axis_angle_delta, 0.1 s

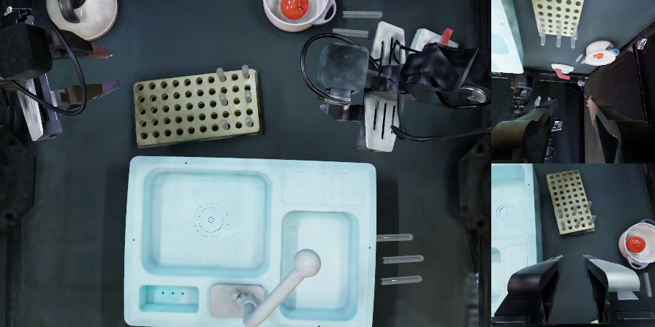R 122 -111 219, 7 55 -83, 99 -11 1, 24. L 145 182 257, 22 -78 -58, 96 26 0, 32. Camera 3 1 875, 4 0 -100, 1 -100 0

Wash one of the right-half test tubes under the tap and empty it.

right position: -3.1 -7.0 0.7; rotation: 0.16 0.51 0.85 0.8; gripper: 2.5
left position: 0.0 0.0 0.0; rotation: -0.31 0.81 0.50 0.1; gripper: 3.2
